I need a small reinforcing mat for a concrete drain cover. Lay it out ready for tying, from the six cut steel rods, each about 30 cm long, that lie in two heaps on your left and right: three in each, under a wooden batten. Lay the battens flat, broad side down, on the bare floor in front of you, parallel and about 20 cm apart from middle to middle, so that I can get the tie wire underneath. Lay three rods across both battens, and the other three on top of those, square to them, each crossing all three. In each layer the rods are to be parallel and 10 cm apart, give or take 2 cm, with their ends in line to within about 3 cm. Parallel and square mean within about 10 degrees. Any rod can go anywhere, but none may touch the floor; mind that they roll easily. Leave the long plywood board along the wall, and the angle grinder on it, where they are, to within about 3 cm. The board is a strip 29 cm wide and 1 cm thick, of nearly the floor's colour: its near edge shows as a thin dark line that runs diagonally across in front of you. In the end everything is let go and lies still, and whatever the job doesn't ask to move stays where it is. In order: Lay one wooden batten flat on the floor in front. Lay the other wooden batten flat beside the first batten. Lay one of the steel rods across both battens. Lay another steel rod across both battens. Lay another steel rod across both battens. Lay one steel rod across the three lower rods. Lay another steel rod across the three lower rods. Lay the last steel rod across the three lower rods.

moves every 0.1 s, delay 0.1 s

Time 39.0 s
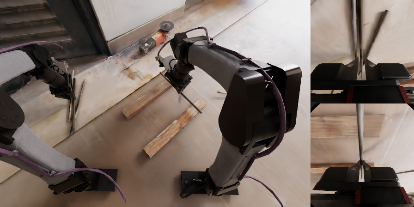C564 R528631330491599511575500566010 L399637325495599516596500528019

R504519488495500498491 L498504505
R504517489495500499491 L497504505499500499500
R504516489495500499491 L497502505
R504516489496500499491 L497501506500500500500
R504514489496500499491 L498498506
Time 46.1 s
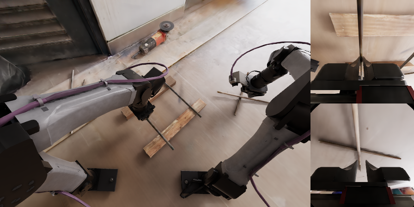C564 R619639330495600503520498598027 L489632298490598515575498566009

R498515496497500502500 L499513499
R499513497497500502500 L500512500
R499509498 L499509499
R500506499 L499506499
R500502500 L500504500
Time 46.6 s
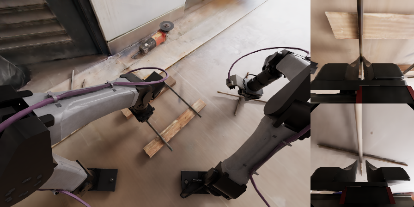C564 R618643329493600500520501598027 L489635298489598514575499566009

L500504500
L500504500
L500504500
L500504500
L499503499
R501500502 L499502499
R501499502 L499502499
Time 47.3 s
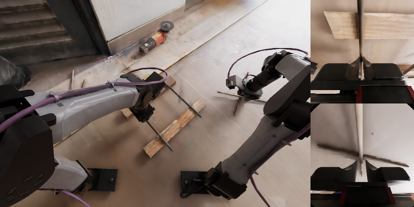C564 R618644329493600500520502598027 L489636298489598514575499566010

R501498502 L499502499
R502497502 L499502500
R501497502 L499502499
R501498501 L499502499
L499502500
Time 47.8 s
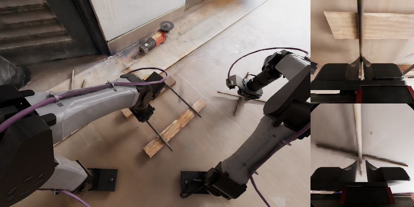C564 R618643330493600500520501598027 L489636298489598514575499566009

L499502499
L499502499
L499502499
R500500500500500500473 L499502499499500501523
R500500500500500500473 L499502499499500501523
R500500500500500500489 L499501500499500501518
R500500500500500500491 L502494502
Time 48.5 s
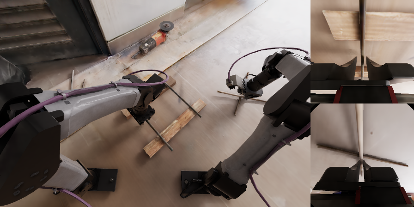C564 R618643330493600500520501598010 L488639297487599511575502566032

R500500500500500500491 L503492503
R500500500500500499491 L503492504
R501494502502500499491 L504487505504500497500
R501487502503500498491 L505482507505501496500
R503474504505500496491 L507472508508501493500
R504460507507500494491 L508465510510501492500
R498436509507504495491 L504453513509503493500
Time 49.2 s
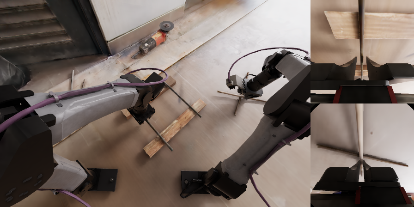C564 R618643330493600500520501598010 L489633299492598517575495566032

R492414512507508495491 L499446516506506494500
R470411512509512494491 L480447524504510497500
R447422508509514493491 L461452529503514498500
R423446497505515496491 L444467528501517500500
R413469485502516498491 L439477526500520501500
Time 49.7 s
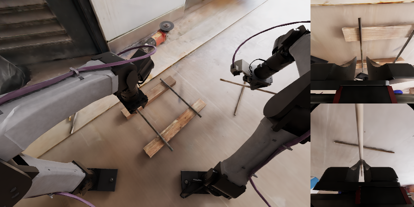C564 R605618332496600505528496596010 L477618307494598519579493561032

R414485478500519499491 L436485523500522502500
R417489476500521499491 L435488523500524502500
R418487476501521499491 L435489522500525502500
R418486477501522499491 L435490524500525502500
R418487477502522499491 L434494524499525503500
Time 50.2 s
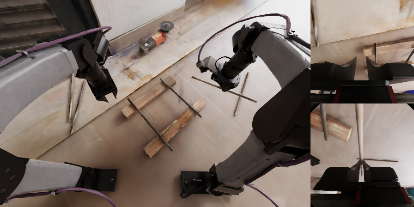C564 R568617325494600501543501590010 L448614316492598519589498546032

R418489476502523499491 L433498523498525503500
R419491475502523499491 L433501523499525502495
R420491476502523499491 L434502525500524502495
R421495476502523499491 L436510525500524502500
R421500476502524499491 L438516526501524502500
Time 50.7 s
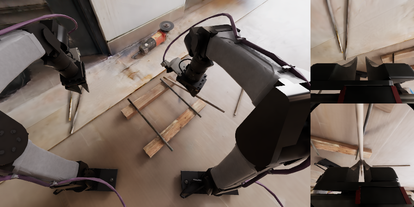C564 R533617317494600500558503581010 L419616325492598517596503526027

R431511480502523499491 L450526522501522501500
R440522485502522499491 L462532519502520500500
R463528490501518498491 L480529513502516499500
R481529490500514498491 L491526507501512498500
R496519491500509497491 L499519501500508497500
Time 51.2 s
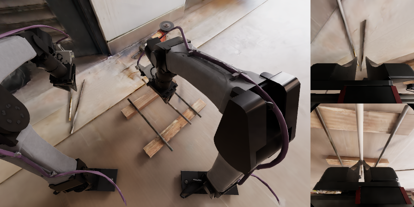C564 R510625313493600503572503569010 L403626332492597522600506508027

R500509492500506497491 L502515497498505496500
R500503494501503497491 L503511497498503496500
R500502495501502497491 L503509498499502497500
R500502495501501497491 L503509498499501497500
R500502495 L503509498499501497500
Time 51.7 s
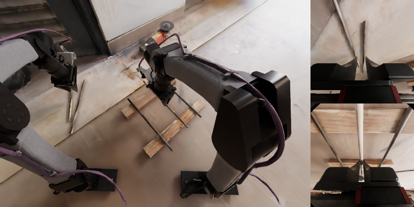C564 R510627312494600502575503566010 L403628331494597522600506504027

R500501496 L502507498499501497500
R500499498 L501505499
R500498500 L501502499
R500498500 L501501500
R500498500
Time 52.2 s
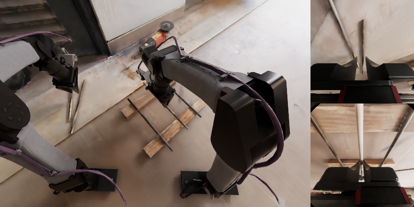C564 R510628311497600502576501565010 L403630331497598521600503503027

R500497500
R500497500
R499497501
R499497500
R499497500
R499497500
R500504499 L501507498498500500500
R501511499499500500491 L502514496496500499500
R503518496497500499491 L503521494493500498500
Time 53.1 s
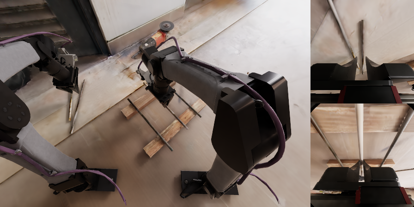C564 R510629311496600503576501565010 L404631331497598520600503503027

R503523495496500498491 L503525493492500498500
R503523495496500498491 L503522494493500498500
R503522495495500498491 L502517494494499498500
R504522495495500497491 L502512496496500499500
R503523495494500497491 L502509496497500499500
